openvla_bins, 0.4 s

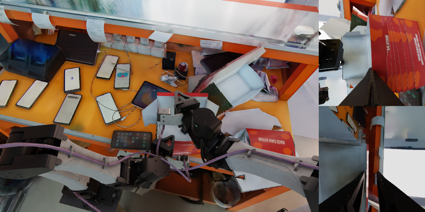R 62 -31 687, -35 -71 62, -2 -65 -76, 26. L 42 115 712, 49 -55 68, -7 75 66, 0. Camera 812, 0 -56 -83

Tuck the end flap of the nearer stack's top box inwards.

128 127 128 128 128 128 75 128 128 128 128 128 128 0
